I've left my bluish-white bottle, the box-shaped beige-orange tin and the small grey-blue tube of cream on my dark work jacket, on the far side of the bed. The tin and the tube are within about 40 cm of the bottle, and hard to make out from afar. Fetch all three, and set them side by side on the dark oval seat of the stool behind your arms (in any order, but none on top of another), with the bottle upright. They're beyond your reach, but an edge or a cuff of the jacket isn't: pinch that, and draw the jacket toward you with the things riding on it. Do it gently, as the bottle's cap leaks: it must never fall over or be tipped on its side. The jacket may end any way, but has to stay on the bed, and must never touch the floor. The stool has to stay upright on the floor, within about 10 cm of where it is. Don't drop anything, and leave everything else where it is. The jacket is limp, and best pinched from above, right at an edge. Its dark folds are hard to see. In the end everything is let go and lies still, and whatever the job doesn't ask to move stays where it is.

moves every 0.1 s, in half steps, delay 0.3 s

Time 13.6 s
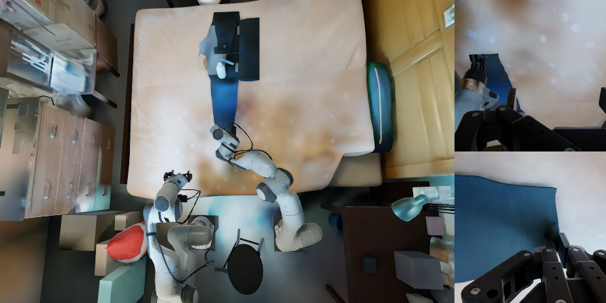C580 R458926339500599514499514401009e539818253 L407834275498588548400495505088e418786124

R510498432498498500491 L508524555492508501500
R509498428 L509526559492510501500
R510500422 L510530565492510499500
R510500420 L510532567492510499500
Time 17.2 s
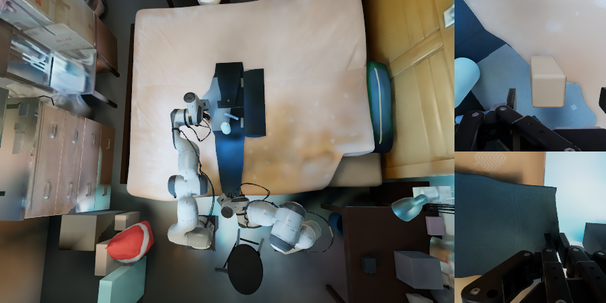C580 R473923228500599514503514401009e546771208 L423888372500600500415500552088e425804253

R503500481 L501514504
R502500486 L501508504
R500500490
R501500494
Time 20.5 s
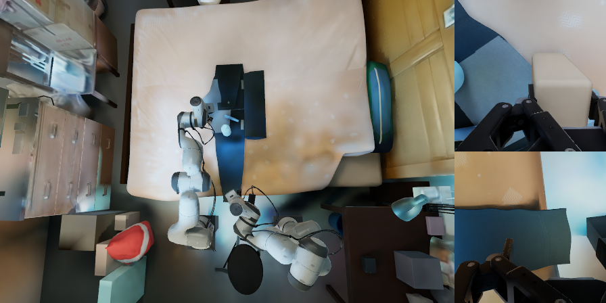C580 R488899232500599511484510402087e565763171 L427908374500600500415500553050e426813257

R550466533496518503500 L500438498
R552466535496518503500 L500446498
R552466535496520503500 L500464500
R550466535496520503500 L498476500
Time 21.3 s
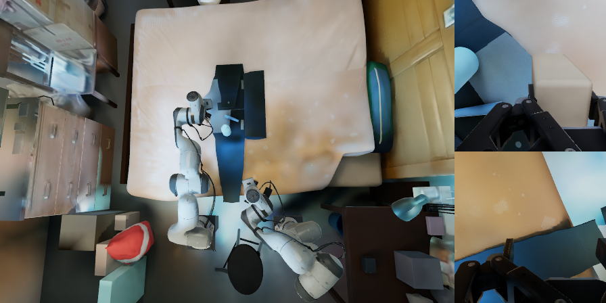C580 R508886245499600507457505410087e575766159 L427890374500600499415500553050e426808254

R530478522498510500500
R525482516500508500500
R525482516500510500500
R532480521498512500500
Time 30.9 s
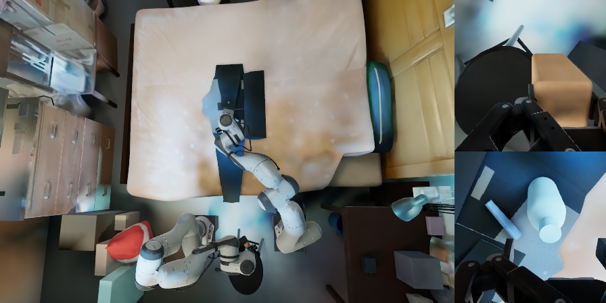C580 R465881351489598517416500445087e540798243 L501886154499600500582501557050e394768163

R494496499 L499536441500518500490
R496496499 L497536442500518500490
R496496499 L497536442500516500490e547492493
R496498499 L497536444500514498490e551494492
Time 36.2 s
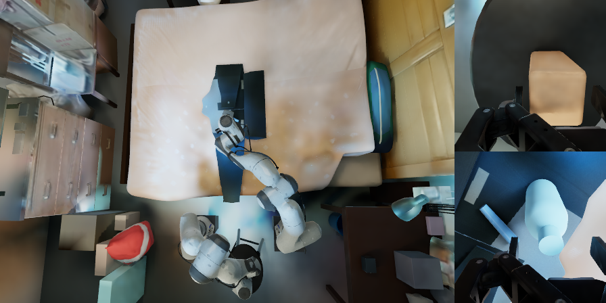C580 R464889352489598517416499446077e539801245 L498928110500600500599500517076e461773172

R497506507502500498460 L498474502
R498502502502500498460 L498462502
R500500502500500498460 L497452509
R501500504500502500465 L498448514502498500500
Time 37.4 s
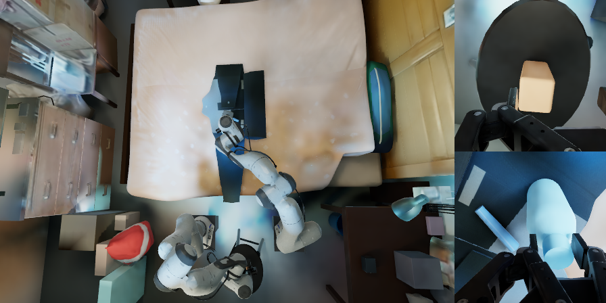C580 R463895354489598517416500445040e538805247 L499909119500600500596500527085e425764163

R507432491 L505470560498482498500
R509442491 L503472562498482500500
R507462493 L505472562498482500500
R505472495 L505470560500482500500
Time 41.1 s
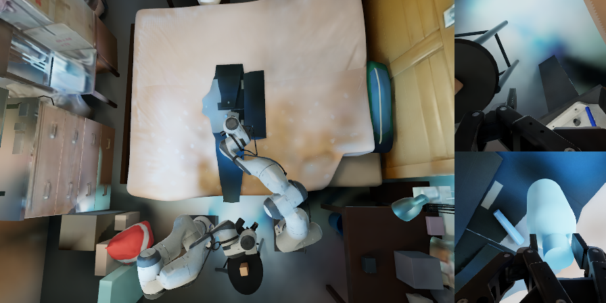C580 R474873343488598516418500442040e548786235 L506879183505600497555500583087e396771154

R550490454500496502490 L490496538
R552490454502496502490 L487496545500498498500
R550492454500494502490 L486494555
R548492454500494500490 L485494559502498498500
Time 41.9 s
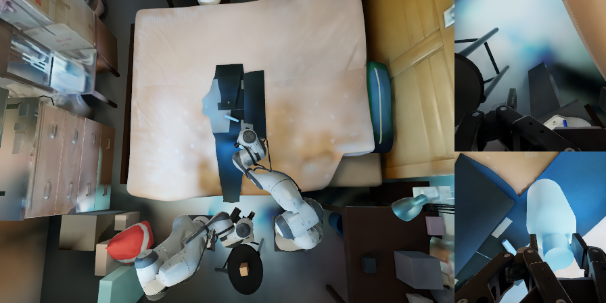C580 R494870324487598516423500436040e559770215 L502877199506600498553498585087e396771152

R548490456 L481494564502498498500
R548490456500496502490 L481496564502498498500
R550488456 L477498564
R550488454500496500490 L475498562502498500500
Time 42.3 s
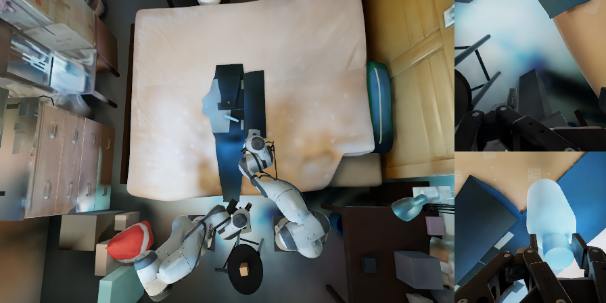C580 R505868315486598515425500433040e563765204 L498876212506600500550497586087e398771152

R550490456 L475496560502496500500
R541490453500494500490 L471498559
R535490450500492502490 L467500560502498500500
R531490451500494502490 L467502560
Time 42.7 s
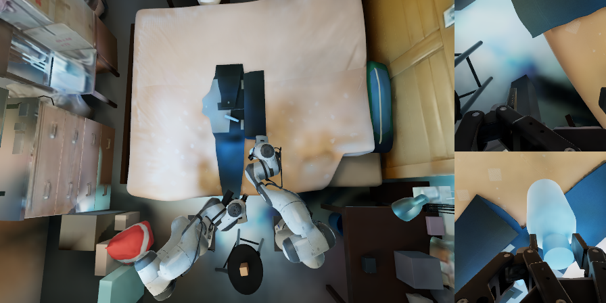C580 R515866305486598515427500431040e566763191 L493875226507600501548495587087e401770152

R520492448500492500490 L466502556502498498500
R508494444500490500490 L464502558502496498500
R499494443498490502490 L462502558
R493494442500486502490 L464502556502498500500
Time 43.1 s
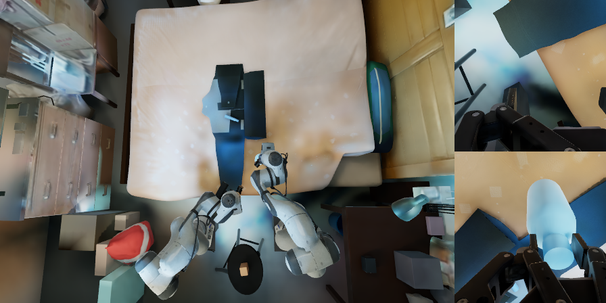C580 R523865295485598515431501428040e569762179 L485874237508600503547494588087e403769153

R482496438500484500490 L466500558502498500500
R475498439500484500490 L464500558502498500500
R474496437498484502490 L462502558502498500500
R475494439498482502490 L462502558502498500500
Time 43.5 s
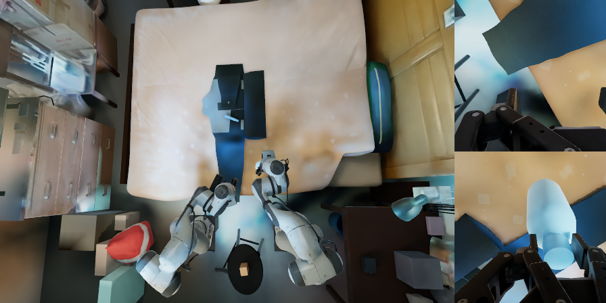C580 R523864283484598513438501421040e572764168 L478875249509600504544492589087e406767156

R474496437498482500490 L462502556502498500500
R474496437500482500490 L464502558502498500500
R472496435500482502490 L465502560502496500500
R472496437500482502490 L464502558
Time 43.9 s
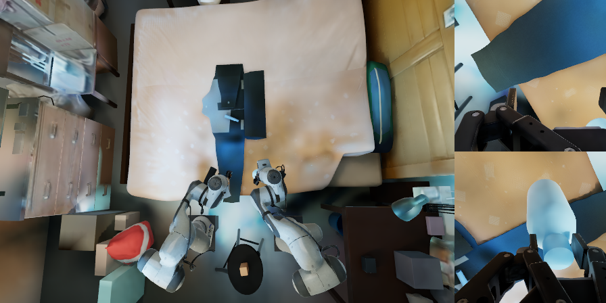C580 R518864272483598511448500415040e576766160 L470875259509599506543491590087e408766159

R474496435500480500490 L462502558502498502500
R472496437498480500490 L462500558
R472496437498482502490 L464502558504498499500
R472496437500480502490 L469504559
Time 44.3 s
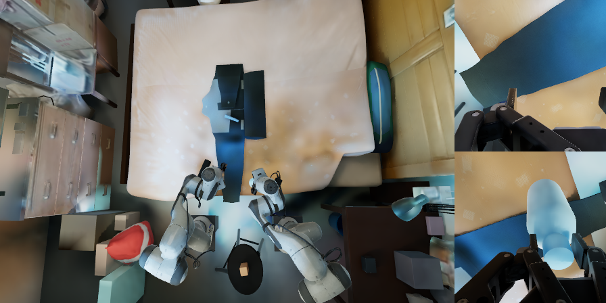C580 R512864257482598508462501408040e582770151 L462875272509599507540490591087e412764167

R474496435500478500490 L473506559
R474496435498480500490 L475506559502498502500
R472494437498478502490 L481508562
R472494435500476502490 L489512560
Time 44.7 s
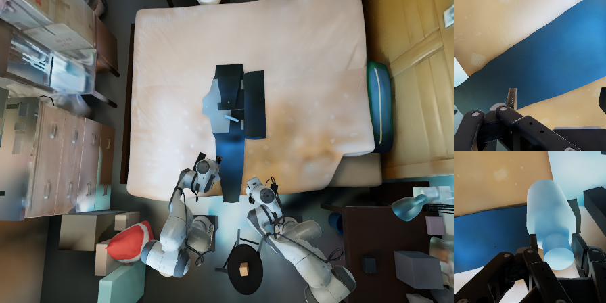C580 R507864244480598505476501403040e589773146 L454875284509599509539488591087e414763174

R474496435500478500490 L491514562502500500500
R476496435498478500490 L502516564
R476496435498478500490 L510518563
R476496435498478502490 L514520563502498500500
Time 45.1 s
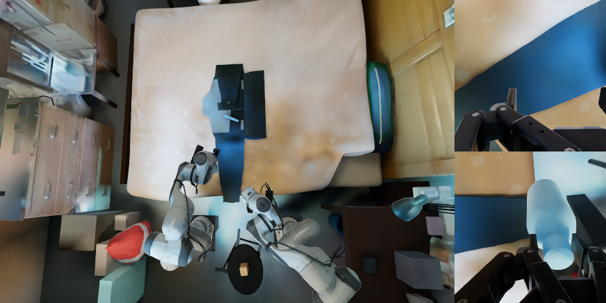C580 R502864230480598502493501400040e596777144 L450877296508599511538487592087e418762184

R480496432500478502490 L516522566
R482496432498476500490e528516496 L518522564
R482494432498476500490e522512499 L520522564502500500500
R480494432498478500490 L520524566
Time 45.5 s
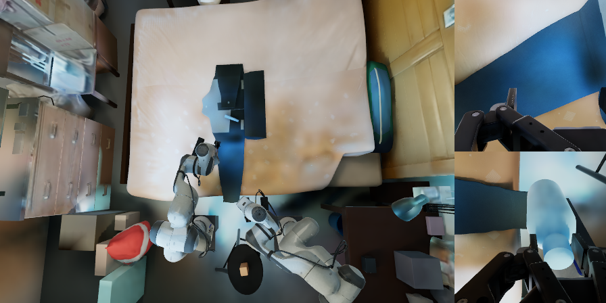C580 R497864217480598498510500400040e603779144 L452880309508599512537486592087e423764197

R482494432500476500490 L522524565
R483494430500476500490 L520522564502500500500
R484496432498478502490 L520524564
R486500431498476500490 L522522563
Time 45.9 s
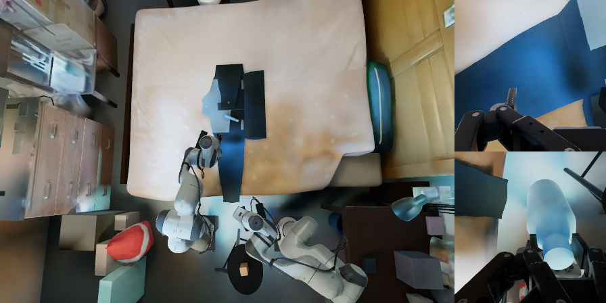C580 R494865203481598495527500404040e608781144 L455885321507599514537484592087e428767209

R486502435498478500490 L522522565502500500500
R488510437498480500490 L520524566
R488516437498478500490 L520524564502498500500
R491520439500478500490 L520524564
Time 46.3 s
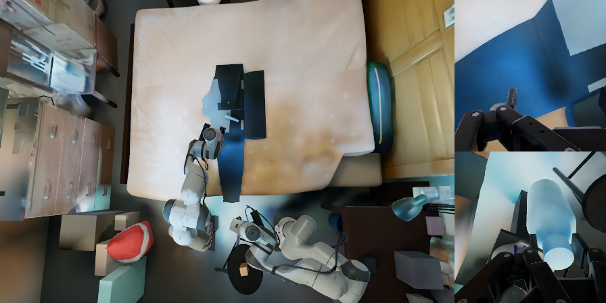C580 R491865189482598491544500410040e613782148 L459889334507599515537483591087e433773220

R495526440500480500490 L522524563
R499532441498480500490 L520522566502500500500
R499536443498480500490 L518522564
R497536444498480502490e494490515 L521526561
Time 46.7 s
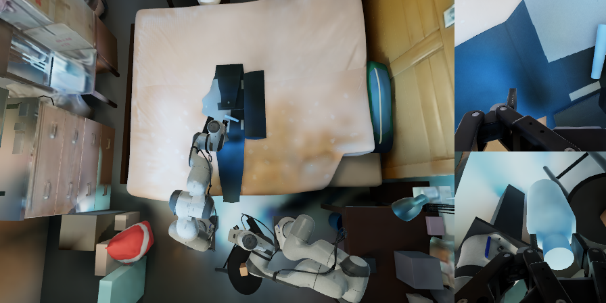C580 R490869177484598489558500418040e614781152 L463894347506598517537482591087e437781231

R499538441498480502490e490488514 L522526563502498500500
R501540443498480500490 L520524562
R501540443498480500490 L516528552
R501538441498480500490 L513528549
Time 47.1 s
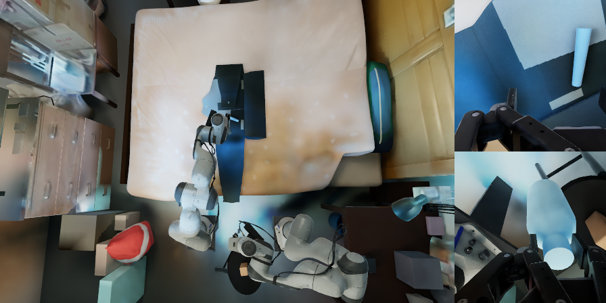C580 R491877166485598486569500428040e614779156 L466898360506598518537481591087e440791240

R501538443498482500490 L513530545
R501538443498482500490 L513528534
R501540441498480500490 L512524526502498500500
R501540439498482500490 L509520521
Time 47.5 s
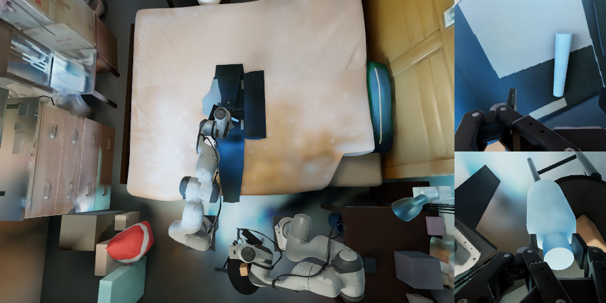C580 R492886155488598484579500439040e609775160 L469904370505598519536480591087e442801247

R501540441498482500490e446478502 L506520513
R499542441498482500490e437478499 L503518508
R498540450498486500490 L501514504
R496540458498490500490 L501506504
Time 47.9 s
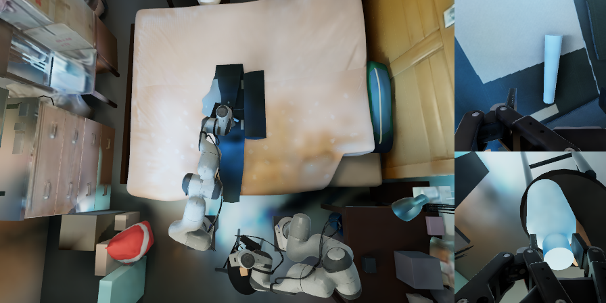C580 R494895144490598482587500451040e600770163 L471908375505598520536480591087e443808251

R497538468498490500490 L501504504
R498534472498492500490 L502504502
R497522478 L500504502
R496518484 L500504502
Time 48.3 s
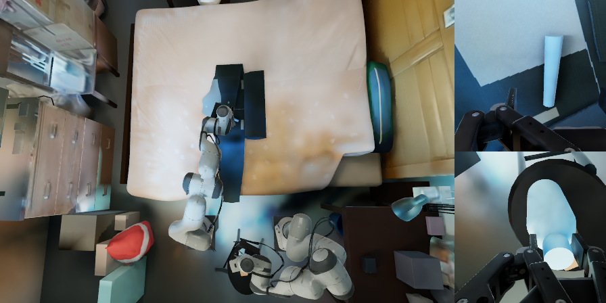C580 R495904135492598482592500460040e588766163 L471910376505598520536480591087e443810252

R498518486500498500490
R496518488 L502504500
R495514491
R497512490498498500490
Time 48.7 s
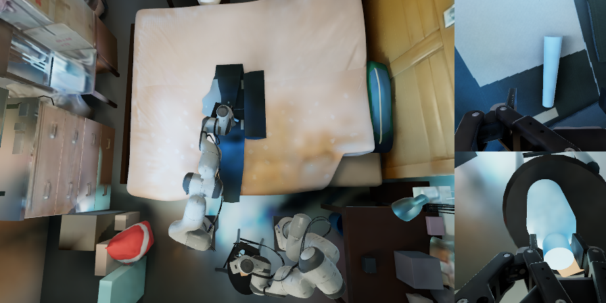C580 R495909133492598481593500462040e578764165 L471910376505598520536480591087e443810252

R498508490
R497508492
R497510494
R497510494
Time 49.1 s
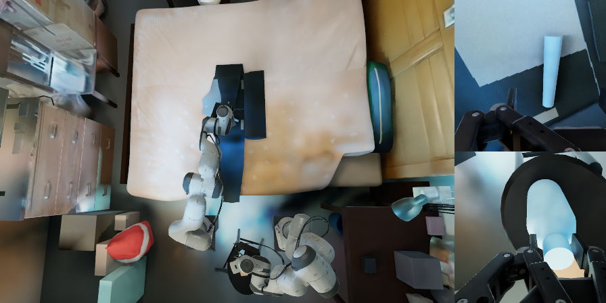C580 R495912132493598481593500463040e572764166 L471910376505598520535480591087e443811252

R497506494
R495500493
R497498492
R497498492
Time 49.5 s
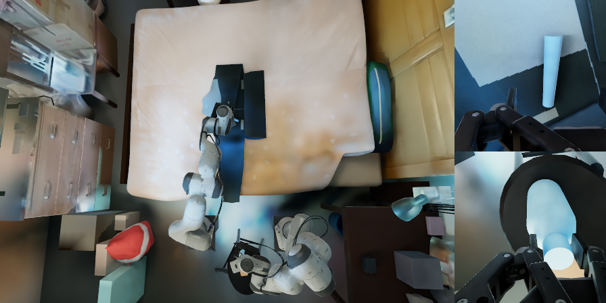C580 R495914132493598481593500463040e568764167 L471910376505598520535480591087e443811252

R497498494
R497498494
R499500494
hold
hold
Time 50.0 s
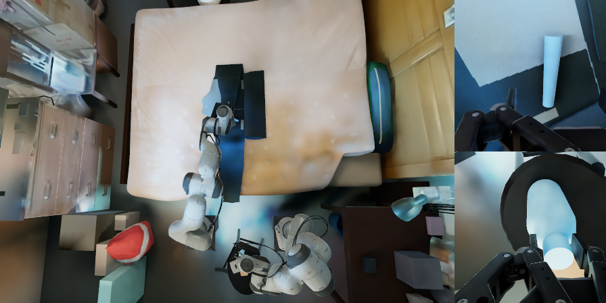C580 R494914132492598481593500464040e567764167 L471910376505598520535480591087e443811252

hold
hold
hold
R500504500
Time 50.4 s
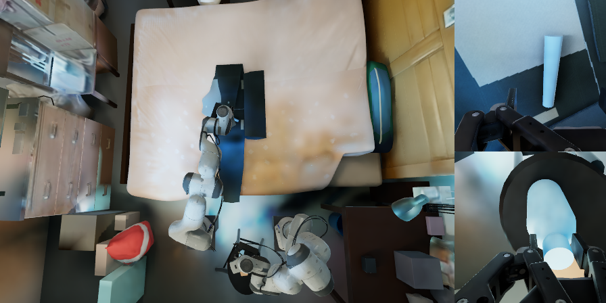C580 R495914131493598481593500464040e566764167 L471910376505598520535480591087e443811252

R500508500
R500510500
R500510502
R500500500
R500500500
hold
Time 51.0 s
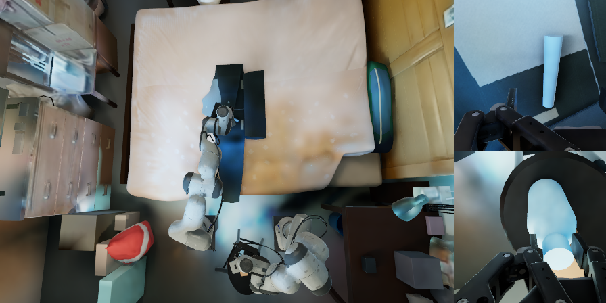C580 R494915131492598480593500464040e564764168 L471910376505598520535480591087e443811252

hold
hold
hold
R502498500500500500523 L501508504500502500493
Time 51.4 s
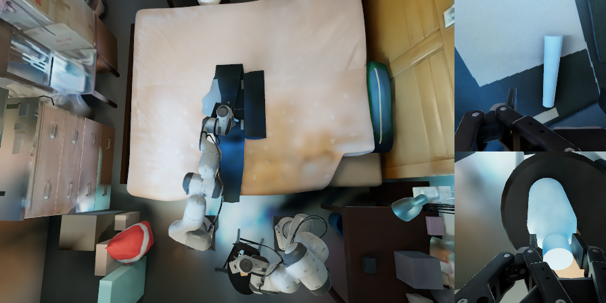C580 R494915131492598480593500464040e564764168 L471910376505598520535480591087e443811252

R502498500500500500523 L503516506500502500493
R502496500500500500523 L506534511500504500480
R504498499500500500514 L507546517500504500485
R500498500500500500506 L507550519500502500479
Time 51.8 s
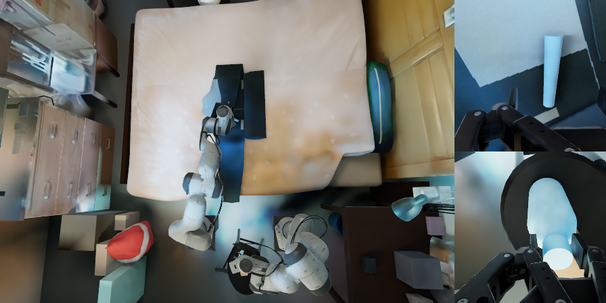C580 R494915131492598481593500464044e564764168 L471911376505598520536480591083e443812253

R500498502 L505550517502502500489
R500494502 L504544514502502500487
R501490504 L502542512500500500495
R501480504 L502528510500500500494
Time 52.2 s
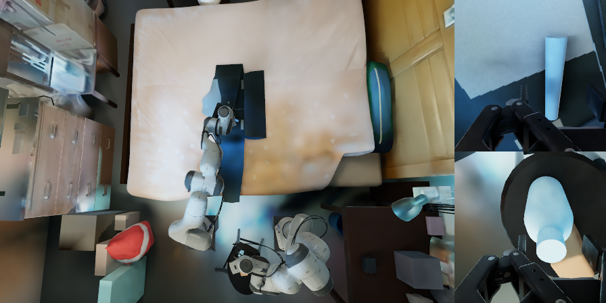C580 R494914131492598481593500464063e566764167 L472920378505598519538480590061e443819255

R503472506 L503516508
R505460507 L503504504500500500460
R507454509 L500504502500498500460
R505450509 L498504502500498500460
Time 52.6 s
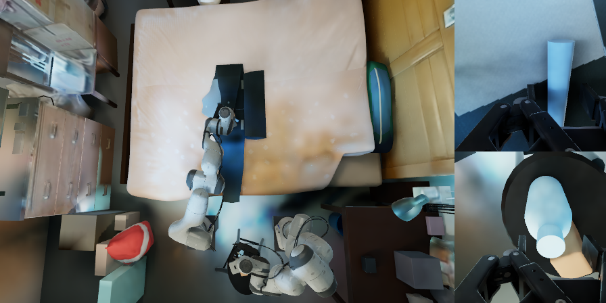C580 R494912131493598481593500464063e572764166 L473928380506598520539479590051e444826257

R505452509 L498504500500500500463
R505460509 L498504502500500500473
R505468509e553518490 L500504500500500500478
R503480508e535514491 L500498500500500500478
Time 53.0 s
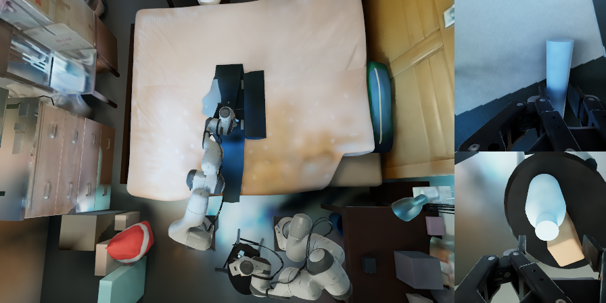C580 R494902132492598481593500464063e588766163 L473928380506598520538479590025e444826257

R501486504 L500492500500500500478
R500494502 L500476500
R498498500 L500458498
L497444492
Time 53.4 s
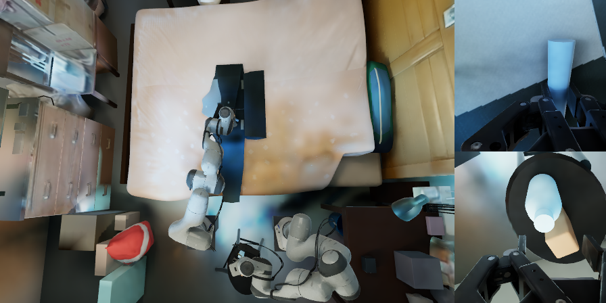C580 R495896134492598481593500464063e598770161 L473928380506598520538479590023e443826257

L497448490
L497458490
L499478494
L497482494
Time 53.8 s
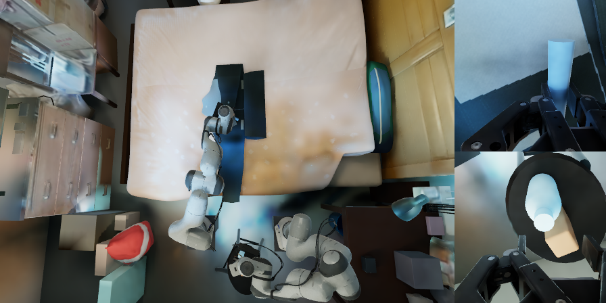C580 R495896134493598481593500464063e599770161 L473919380506598520538479590023e443821256

Re505504493 L497480494
Re507506491 L497474494
L497476494
L497484494
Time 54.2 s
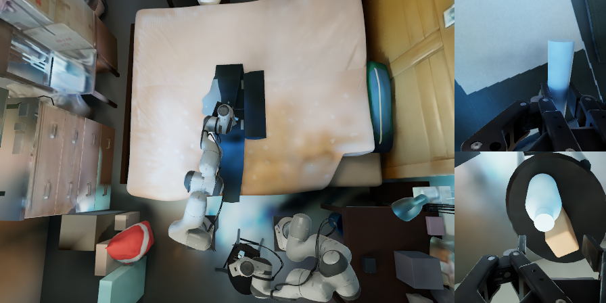C580 R495896134493598481593500464063e599770161 L473915379506598520538479590023e443817255

L497490496
L499486496
L497484496
L497484494
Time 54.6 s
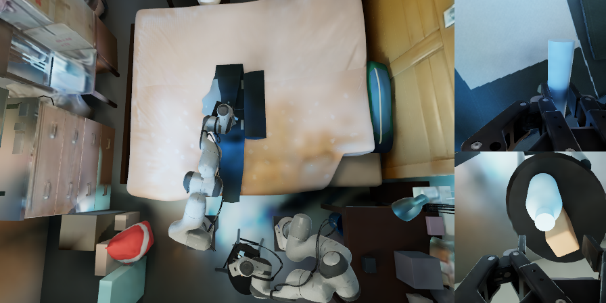C580 R495896134493598481593500464063e599770160 L472911379506598520538479590023e443814254

L497490496
L498496498
hold
hold
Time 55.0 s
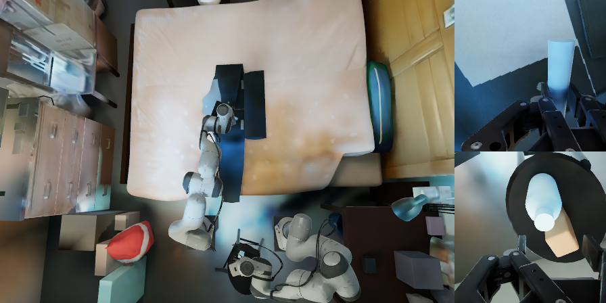C580 R495896134493598481593500464063e600770160 L472909378506598520538479590023e442812253

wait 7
R510498497 L502496490
R517498491500498500500 L503494479498502500490
R537496480500494502500 L506488457498506502490
R550496472500492500500 L507486442500510502490
R560494469500490500500 L510484430500510500490
